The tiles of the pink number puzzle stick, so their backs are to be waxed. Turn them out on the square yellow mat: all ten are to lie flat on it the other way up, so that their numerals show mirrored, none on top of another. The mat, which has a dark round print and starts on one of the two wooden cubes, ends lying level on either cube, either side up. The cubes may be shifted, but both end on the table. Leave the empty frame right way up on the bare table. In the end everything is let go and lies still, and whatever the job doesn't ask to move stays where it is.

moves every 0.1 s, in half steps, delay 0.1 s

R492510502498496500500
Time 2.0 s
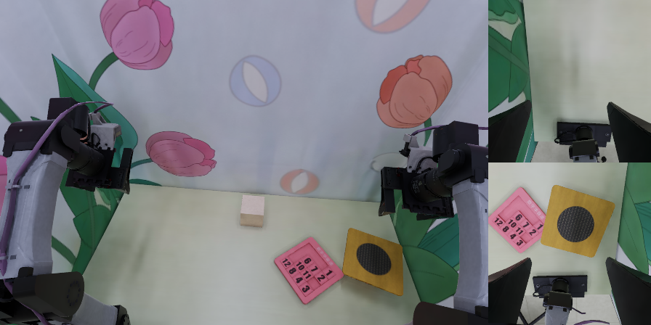C545 R595629336504590543599501489087 L415628352502588548600501494087

R485520505494494499500
R475536509490488500492
R466544515489484498492
R461558518485480497492
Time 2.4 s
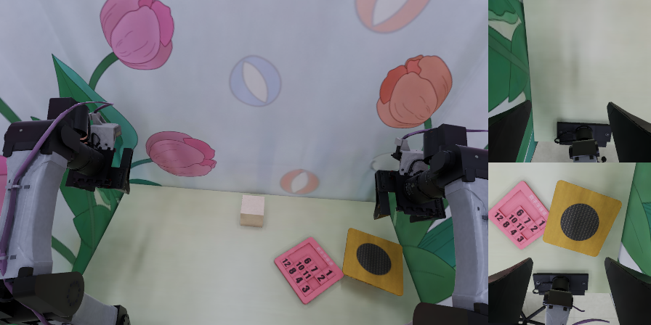C545 R592633336501592539600502494082 L415628352502588548600501494087

R457566519483478497500
R466554515487482497500
R466554515487482497495
R463556518487478495495
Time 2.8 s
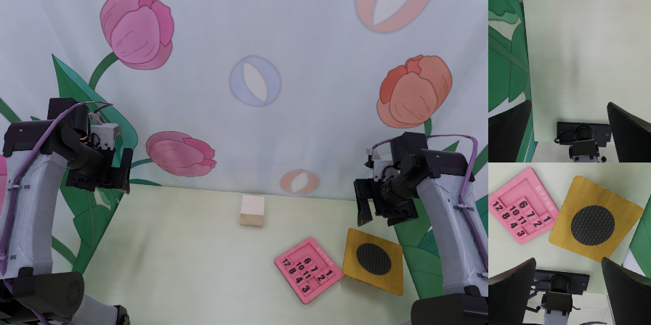C545 R585643338497595530600502505076 L415628352502588548600501494087

R459564519483476495500
R459570519480474494500
R459570517482474493500
R459570517482474493500
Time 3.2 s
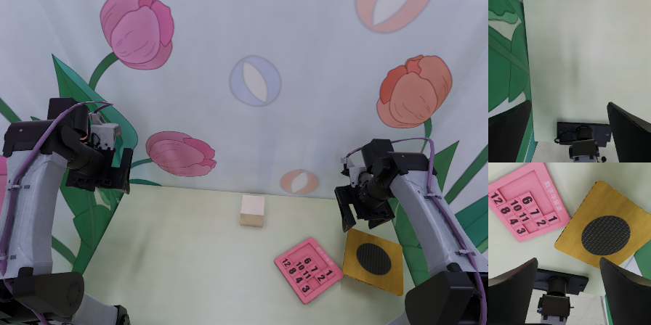C545 R577654341495598519599501517073 L415628352502588548600501494087

R462572516482474491492
R464574516480474492492
R470570512482474491495
R476572511480474490500
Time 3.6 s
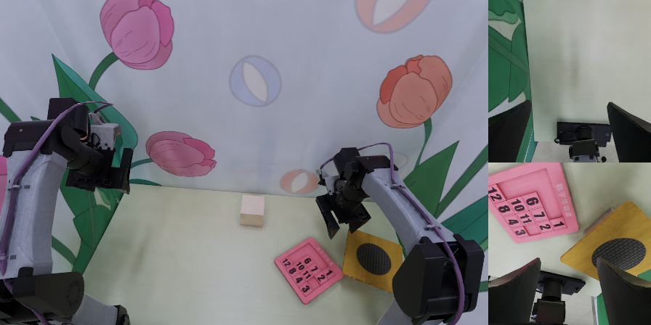C545 R570666343496600507595502530065 L415628352502588548600501494087

R481576508477472488500
R489564506482476490500
R498562502483476489492
R506556501485478489492
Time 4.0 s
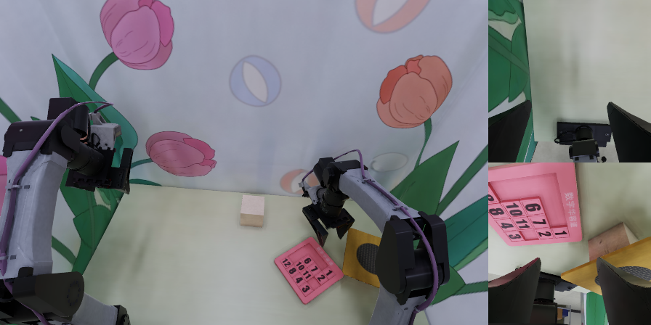C545 R567678343501600493591502541064 L415628352502588547600501494087

R508552500485480489500
R508548500490484492500
R507540503495486495500
R507532503497490495500
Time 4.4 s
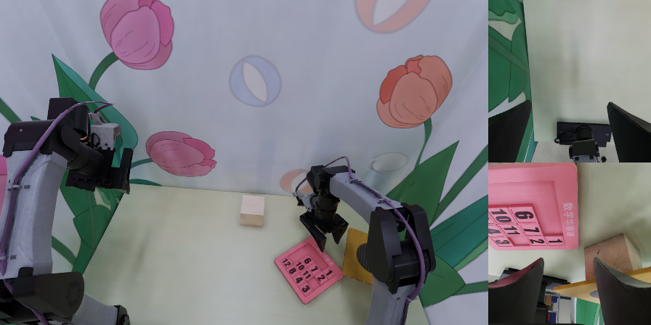C545 R568686343506599486588502548058 L415628352502588547600501494087

R504528501497490495500
R502526502497492496500
R500524502497494496492
R500524502498494498492
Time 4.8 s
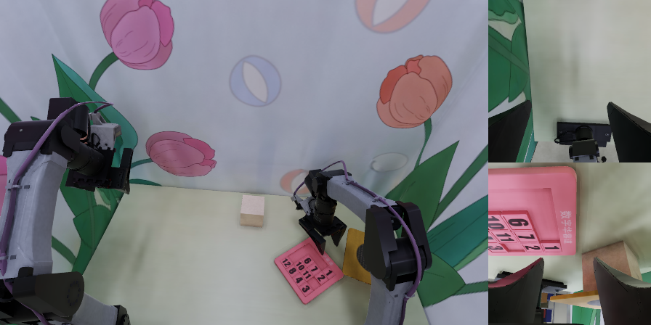C545 R568690343507599485587501550056 L415628352502588547600501494087

R500524502
R500522502
R500516502
R500512502
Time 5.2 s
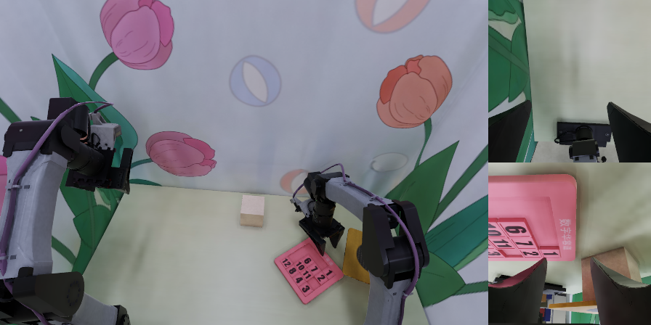C545 R568692343508598484586501550051 L415628352502588547600501494087

R500508502
R500508502
R500508502
R500508502
R500506502
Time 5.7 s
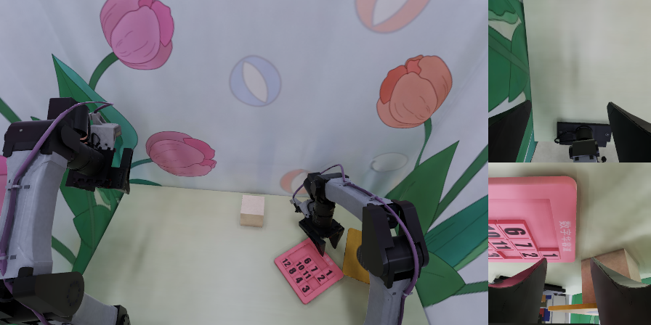C545 R569693343508598484586501551051 L415628352502588547600501494087

hold
hold
hold
hold
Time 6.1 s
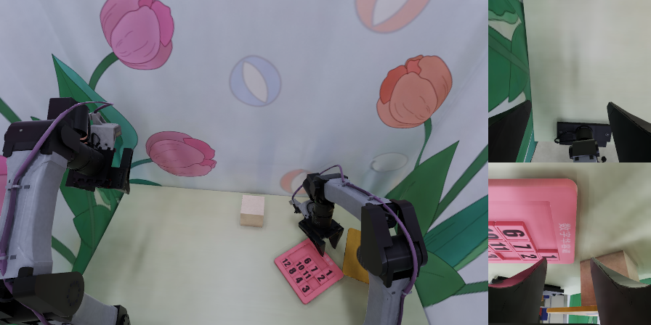C545 R569694343508598484585501552051 L415628352502588547600501494087

hold
R498508498
R496516499
R497524495
R497524495
R499520496
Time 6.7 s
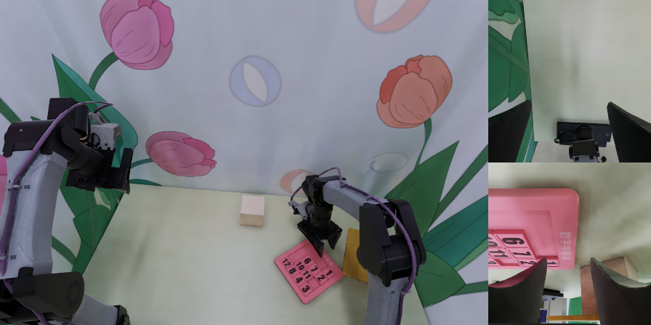C545 R568696343508598485585501553051 L415628352502588547600501494087

R499514496500500500500
R500514498
R499514496
R500510498
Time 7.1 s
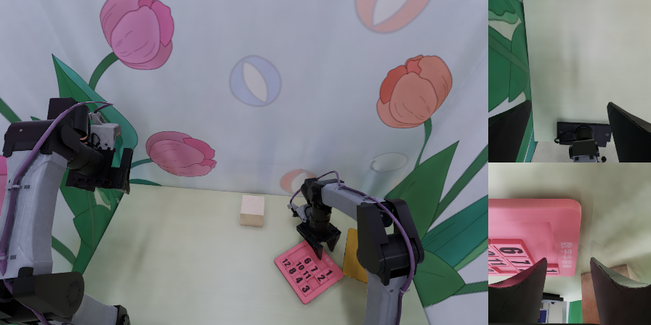C545 R568699343508599485585501553051 L415628352502588547600501494087

R501510496
R500510498
R502506498
R502504498
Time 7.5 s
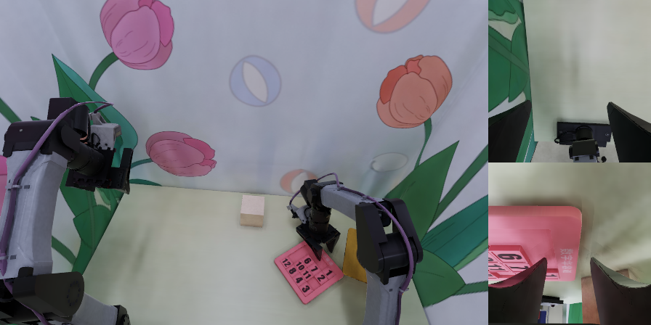C545 R568701343509598485585501553051 L415628352502588547600501494087

R500500498
hold
R500502498500502498486
R500502498500502498486
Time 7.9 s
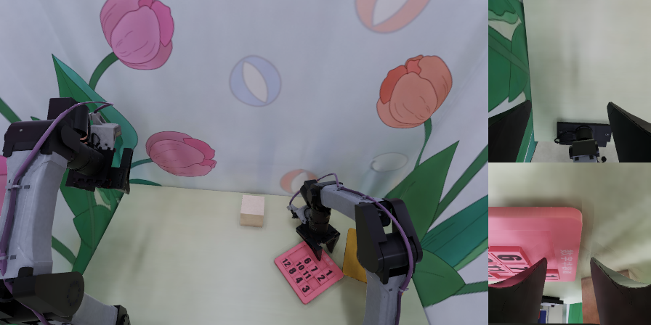C545 R568701343509598485585501553048 L415628352502588547600501494087

R502500500500502498482
R504500501500502498489
R504500501502502498490
R502500502502502500495
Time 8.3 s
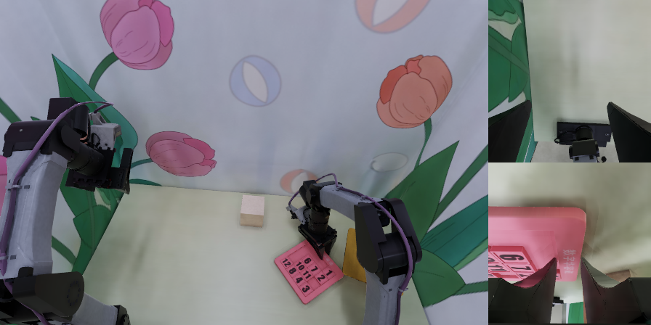C545 R567701342509598484584501554027 L415628352502588547600501494087

R502498500500502500485
R500498500500502500487
R500490500504502501477
R498482500507502503477
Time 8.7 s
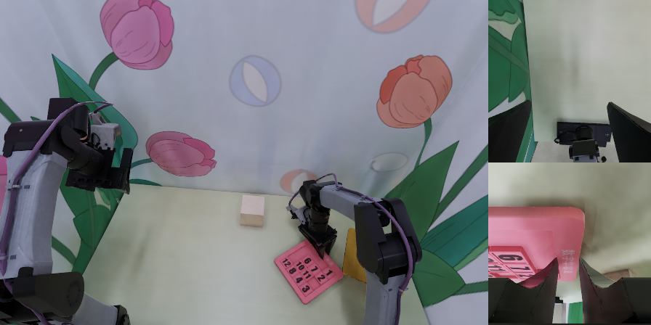C545 R568701343509598485584500554024 L415628352502588547600501494087

R498466500511502502477
R498450500513502503490
R499438504513502503490
R496430509515502505490
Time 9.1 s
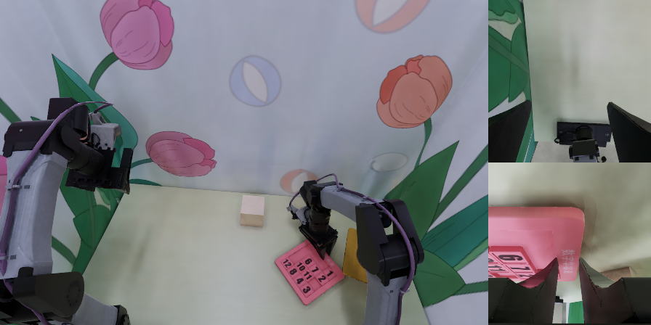C545 R568701342510598485584500553024 L415628352502588547600501494087

R495442507511502504490
R493452514511502506490
R493460516511502506490
R491460518513502505490
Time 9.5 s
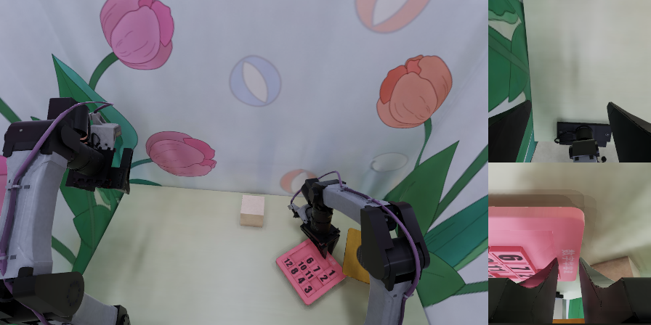C545 R568697341510599486584499554024 L415628352502588547600501494087

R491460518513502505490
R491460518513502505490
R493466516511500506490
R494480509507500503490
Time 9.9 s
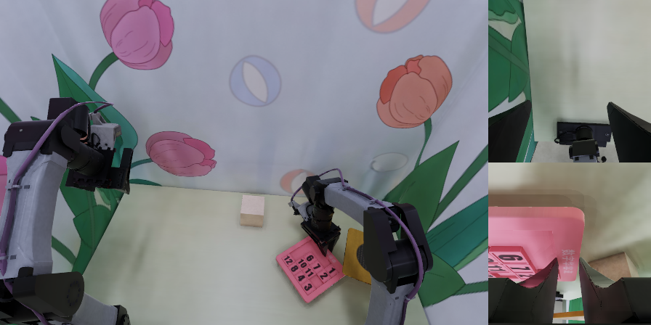C545 R568694342509599490585498553022 L415628352502588547600501494087

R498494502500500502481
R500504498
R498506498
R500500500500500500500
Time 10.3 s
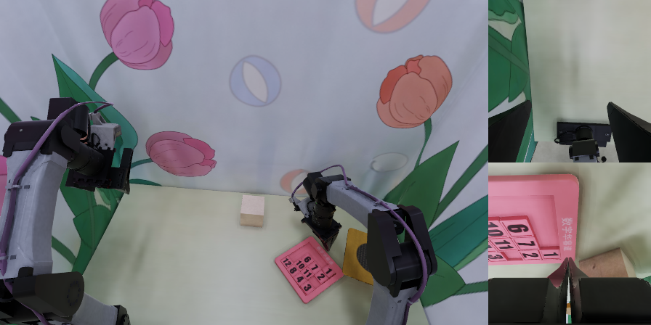C545 R568691343508599492585497553000 L415628352502588547600501494087

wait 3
R500502502503500504515
R500504502506500507515
R502510500506500511527
R504516497509500513516
R504524491506498511521
